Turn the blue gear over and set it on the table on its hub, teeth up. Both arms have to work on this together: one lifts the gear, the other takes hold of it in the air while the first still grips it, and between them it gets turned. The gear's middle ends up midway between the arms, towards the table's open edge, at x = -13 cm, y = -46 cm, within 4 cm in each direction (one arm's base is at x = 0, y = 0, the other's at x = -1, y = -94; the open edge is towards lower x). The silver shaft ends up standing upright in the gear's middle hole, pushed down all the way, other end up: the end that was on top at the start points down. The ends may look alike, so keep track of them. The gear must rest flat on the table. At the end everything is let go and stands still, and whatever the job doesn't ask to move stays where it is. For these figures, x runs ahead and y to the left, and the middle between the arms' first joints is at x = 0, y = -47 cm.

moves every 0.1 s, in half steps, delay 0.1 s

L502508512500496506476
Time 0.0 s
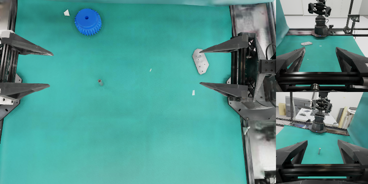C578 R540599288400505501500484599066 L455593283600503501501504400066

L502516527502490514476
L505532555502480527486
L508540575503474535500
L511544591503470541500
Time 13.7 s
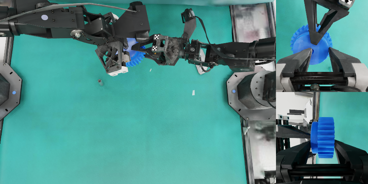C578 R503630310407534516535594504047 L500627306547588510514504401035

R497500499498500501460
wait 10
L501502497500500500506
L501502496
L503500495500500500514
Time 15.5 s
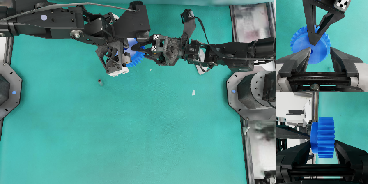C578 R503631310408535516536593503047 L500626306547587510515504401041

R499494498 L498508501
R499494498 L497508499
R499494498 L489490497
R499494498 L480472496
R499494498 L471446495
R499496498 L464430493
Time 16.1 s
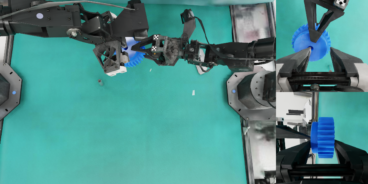C578 R503631310408535516536593503047 L498624305546588510515504401040

R497496490512494498490 L471436495
R496498482523486495490 L478452497
R495502464546472487490 L489476497
R493504452564462484490 L496488499
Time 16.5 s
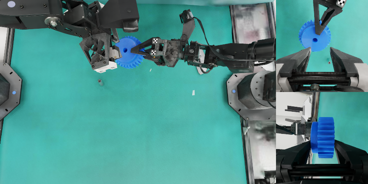C578 R503632307408535514537592515047 L493614304547588510515504401040

R493508439576456482490 L500494500
R492510435580452482490
R491510434581450484490
R492512437579450485490
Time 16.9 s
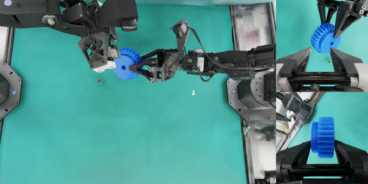C578 R502634296409540506532563571047 L493613304547588510515504401040

R492512437580450487490
R492514435580448489490
R492518435581448491490
R492520435582448493490
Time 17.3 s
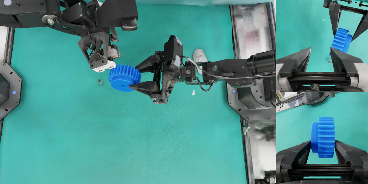C578 R501636288410544499510521597047 L493613304547588510515504401040

R492522437580448493490 L491516492498502507500
R490520436580448495490 L482532485498502513500
R490522438579448498490 L465566471494506527500
R492522437577448498490 L452598461494508540500
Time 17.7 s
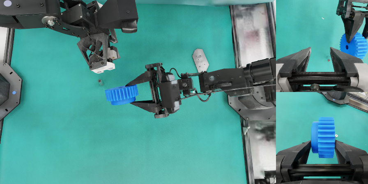C578 R500637278412547494476468592047 L492614303544589509514504401040

R492522437578446500490 L440622456493510549500
R492522437578446502490 L435630454492510553500
R492522437577446505490 L438620459493510549500
R492522435576446507490 L446604463495508544500
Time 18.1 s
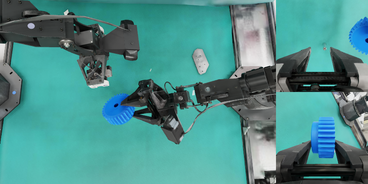C578 R498638269413549488453428550047 L483631296522597504507503400040

R491534440571448506490 L458580474496506533500
R492546444568450508490 L465564482498504526500
R497570465543468503490 L474544492499502517500
R498580482520486502490 L480532496500500513500
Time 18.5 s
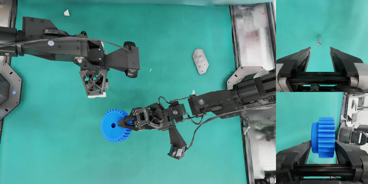C578 R495642259415550482450413497047 L479641291508600502503502400040

R499580496506498498490 L482524497499500509500
R503574503 L485522499499500509500
R508558506 L485522500499500509500
R508544506 L484522501499500509500
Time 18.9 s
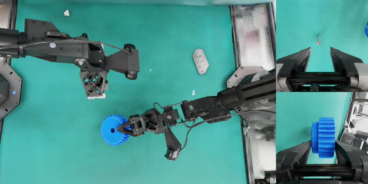C578 R494652257415549481452413489047 L478642291506600502502502400040

R511532507 L488516502500500506500
R513524506 L494510500
R512520505 L496506499
R512518505
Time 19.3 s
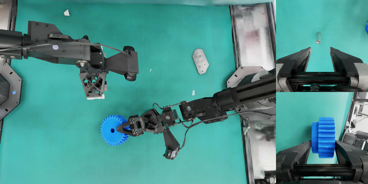C578 R493654257415549481452413489047 L477644290503600502502501400040

R513520506
R511518507
R510516505
R508510504
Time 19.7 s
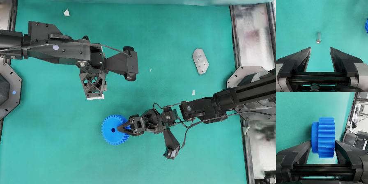C578 R494656258415550482451413489047 L476645290503600501502501400040

R504508501
R502504499
hold
hold
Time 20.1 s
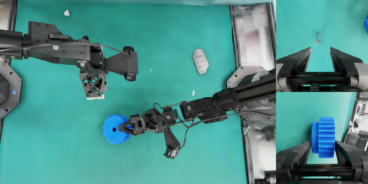C578 R495656258416551482450414490047 L476645290503600501502501400040

hold
R501504502500500500514 L499512504
R501506502 L498526507500498500500
R502506499500498500510 L496544508
R503508501 L495554510500496500500
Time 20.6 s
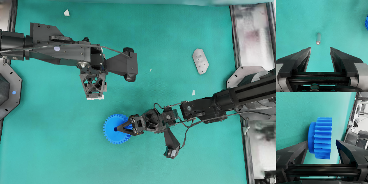C578 R495657258416550482451414490059 L476648290503600501502501400040

R503510501502500499507 L497554509
R501510504502500499508 L499550511
R506514504502500499505 L500540506500498500488
R509516503 L499532504500498500488
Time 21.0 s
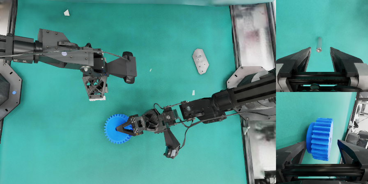C578 R495658258415550482451413490066 L476656291503600502503501400038

R517516507 L499518504500498500493
R521516508 L499510504
R526508508 L497504505
R530504509 L497504505
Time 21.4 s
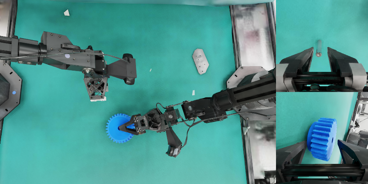C578 R498660259416550482451414490066 L476659291503600502503501400029

R535496510 L499502504
R534490508 L501500504
R532490507 L499500504
R527490506 L499502504
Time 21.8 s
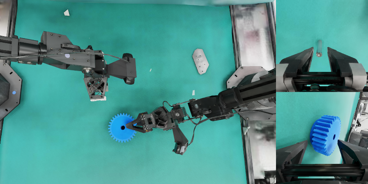C578 R503660260416551482450414490066 L476659292503600502504501400029

R522490503
R519492507
R518492505
R518492505
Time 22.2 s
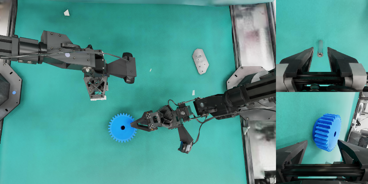C578 R506659261416550482450414490066 L476659292503600502504501400029

R518492505
R513494502
R506496500
R504498501
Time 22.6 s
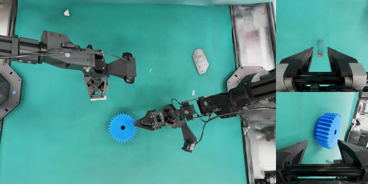C578 R508659262416550482451414491066 L476659292503600502504501400029

R504498501
hold
hold
hold
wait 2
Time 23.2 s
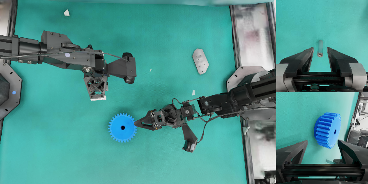C578 R509658262415550482451413490066 L476659292503600502504502400029

hold
hold
L502498499499500498471
L500500500500500500471
L500498500500500500484
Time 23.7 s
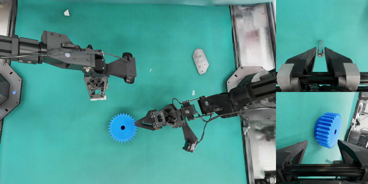C578 R509658262416550482451414490066 L476659292503600502504501400014

L500500500500500500489
L500500500500500500489
L499498498500500500489
L499480498
L500460500
L504426499501500496490
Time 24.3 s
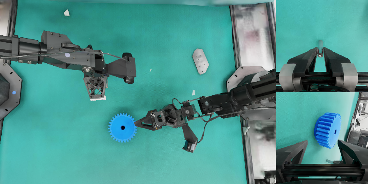C578 R509658262416550482451414490066 L474659292500600501504501400011

L515392500500500487490
L527394498502502466490
L535410493504504448490
L541438489504504436490
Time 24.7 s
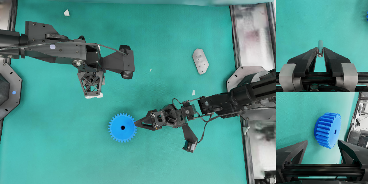C578 R509658262416550482451414490066 L476645292510599502504502400011

L536460486504504434490
L536470482505506431490
L538470481505506431490
R498480501500500500471 L536472482505506431490
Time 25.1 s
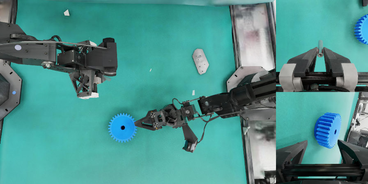C578 R509658262416550482451414490066 L481639291547588505504503400011

R498460501500500500471 L537470484503506432490
R502424512498502507483 L534470483503506432490
R504396524496506514500 L534470483503504432490
R515402560493516530500 L534470483503504432490
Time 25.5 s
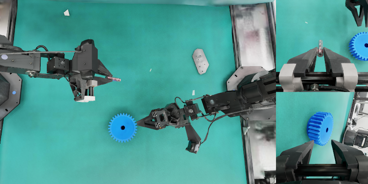C578 R509647262414547481454412491037 L487634289580559506503505400011

R522420596489524545500 L534470481501506432490
R525436618490530554500 L532478481502506434490
R526440620491532557500 L529480480501506437490
R511454599494528548500 L524484482501504443490
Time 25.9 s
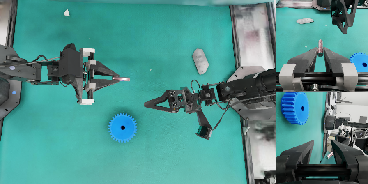C578 R513635277403522491478402500037 L491629287596527505504506400011

R495468582496524539500 L520486483501504451490
R480488549498514520500 L515488487501502464490
R473500528498508507500 L510494491500502475490
R476504512 L504496492500502487490
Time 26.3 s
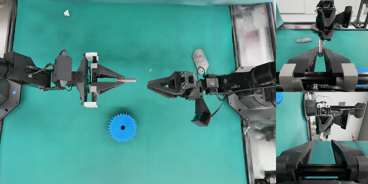C578 R513629288400501502499400503037 L494627286600501504504505400011

R483504507 L502498493500502494490
R490504507 L502498493
R490504509 L502500493
R492502509 L502500493
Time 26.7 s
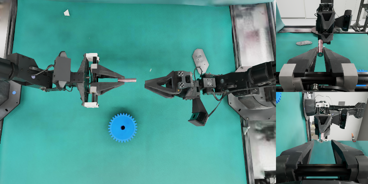C578 R511629288400500502500400503037 L494626286600497504504505400011

R492504509 L500498494
R494504506 L501500497
R495502504
hold
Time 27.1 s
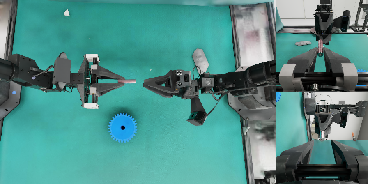C578 R511629289400501503499400503037 L494626285600497503503505400011

hold
hold
hold
R490502507500500500489
R480502511500500500489
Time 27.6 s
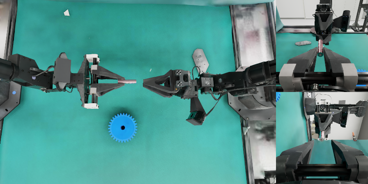C578 R510629289400501503500400504033 L494627285600497503503505400011

R483502512500500500494
R483504506
R482500502
R481502500
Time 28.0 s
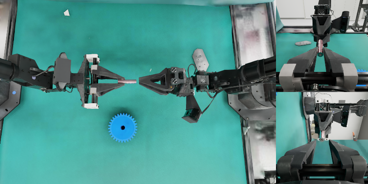C578 R507630291400500503500400504027 L494627285600497503503505400011

R484502501
R490500501
R489502499
R487502500
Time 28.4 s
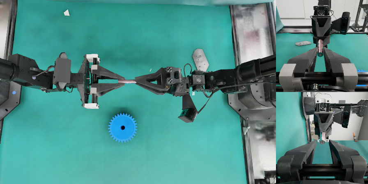C578 R504630291400500503500400504027 L494626285600497503503505400011

R485500500
R491498499
hold
hold
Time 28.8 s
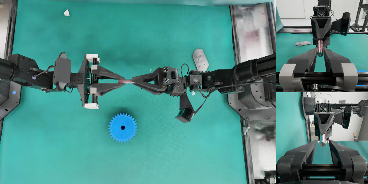C578 R502630291400501503500400504027 L494626285600497503503505400011

hold
hold
R500500500500500500474
R501500497500500500474
R500498500500500500487
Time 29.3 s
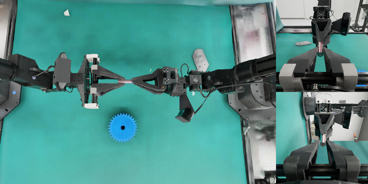C578 R502630291400501503499400504011 L494626285600497503503505400011

R499498498500500500490
R500498500500500500490
R501498497500500500490
R500498500
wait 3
L500498500500500500514
L500500500500500500513
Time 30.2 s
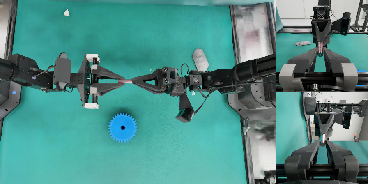C578 R502630291400501503499400504011 L494626285600497503504505400013

L500500500500500500511
hold
hold
hold
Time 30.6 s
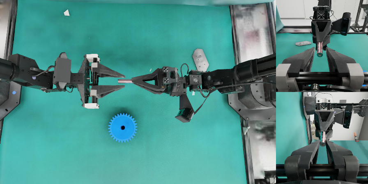C578 R502630291400501503499400504011 L494626285600497503504505400023

hold
L483500499500500500521
L466500500500500500521
L434504492501502502512
L412506487501504504500
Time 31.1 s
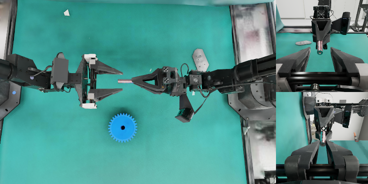C578 R502630291400501503499400504011 L491626285600497503504505400043

R499502492499498492490 L404518457501512508500
R498504486501496483490 L407530433502520512500
R494506468502492466490 L414540414501526516500
R492508454502490455490 L417542413502528518500
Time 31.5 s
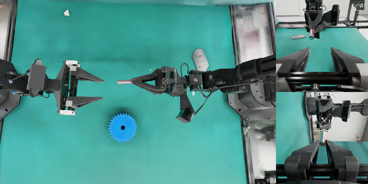C578 R502630290400508503492400503011 L477629277600501496496505400044

R492512444503488444490 L430540426504526518500
R494514441504486440490 L438536438505524515500
R494514443505488437490 L453530458504516511500
R494512443507488437490 L464524472503512510500
